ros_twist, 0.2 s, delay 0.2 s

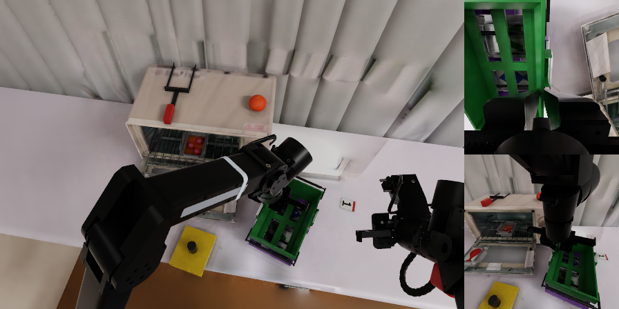R 292 -265 214, 50 9 -86, -19 98 -1, 29. L 363 -48 111, 25 -10 -96, 34 94 -1, 6. Camera 47 -2 793, 53 8 -84, 14 -99 0

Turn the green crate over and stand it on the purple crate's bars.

right_twist: {linear: {x: 0.000, y: 0.000, z: 0.000}, angular: {x: 0.00, y: 0.00, z: 0.00}}
right_gripper: {position: 0.030}
left_twist: {linear: {x: -0.006, y: 0.002, z: 0.001}, angular: {x: 0.02, y: 0.02, z: -0.01}}
left_gripper: {position: 0.000}
